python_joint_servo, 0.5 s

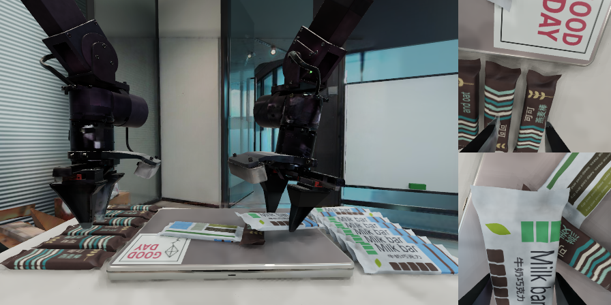R joints 32 112 69 -39 -6 -84, 300 -93 60, 0 17 -99, 90 44 8, 49. L joints -19 104 58 -43 -1 60, 282 203 66, -2 0 -100, -98 -18 2, 40. Camera -34 -11 181, 100 1 -5, 1 -100 0
right.servo_j([0.556, 1.958, 1.201, -0.678, -0.110, -1.472])
right.gripper.move(0.049)
left.servo_j([-0.336, 1.811, 1.017, -0.747, -0.019, 1.056])
left.gripper.move(0.040)

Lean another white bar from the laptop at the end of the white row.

right.servo_j([0.394, 1.413, 0.637, -0.522, 0.050, -1.323])
right.gripper.move(0.006)
left.servo_j([-0.637, 2.111, 1.534, -0.981, -0.024, 0.038])
left.gripper.move(0.039)
